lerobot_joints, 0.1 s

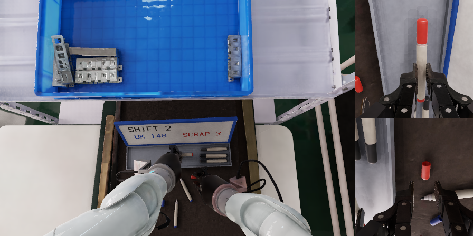R joints 74 -77 -68 68 -126 -64 -140, 418 -5 75, 16 28 -94, -97 -14 -21, 23. L joints -88 78 88 -66 124 61 115, 494 54 93, 28 -13 -95, 96 8 27, 9. Camera 452 25 871, 22 6 -97, 5 -100 -5
{"right_j1.pos": 74.3, "right_j2.pos": -76.9, "right_j3.pos": -68.3, "right_j4.pos": 67.7, "right_j5.pos": -125.7, "right_j6.pos": -63.7, "right_j7.pos": -140.1, "right_grip.pos": 23, "left_j1.pos": -87.8, "left_j2.pos": 77.7, "left_j3.pos": 88.1, "left_j4.pos": -65.8, "left_j5.pos": 124.4, "left_j6.pos": 61.0, "left_j7.pos": 115.0, "left_grip.pos": 10}

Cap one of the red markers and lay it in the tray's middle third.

{"right_j1.pos": 74.3, "right_j2.pos": -76.9, "right_j3.pos": -68.3, "right_j4.pos": 67.7, "right_j5.pos": -125.7, "right_j6.pos": -63.7, "right_j7.pos": -140.1, "right_grip.pos": 25, "left_j1.pos": -87.3, "left_j2.pos": 78.3, "left_j3.pos": 88.1, "left_j4.pos": -63.6, "left_j5.pos": 124.0, "left_j6.pos": 59.6, "left_j7.pos": 116.9, "left_grip.pos": 0}
